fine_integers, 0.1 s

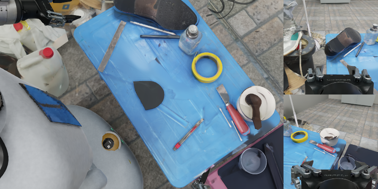R 304 -333 155, 79 21 -57, 27 -96 2, 103. L 312 314 144, 77 -18 -62, -21 -98 3, 63. Camera 146 -179 972, 17 19 -97, 75 -66 0
30391,-33281,15489,-26709,-3777,-13940,10340,31205,31386,14377,27096,-2709,13171,6335

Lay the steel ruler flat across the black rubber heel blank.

30391,-33281,15489,-26709,-3777,-13940,10340,31894,28350,12845,28161,-1507,11431,4012
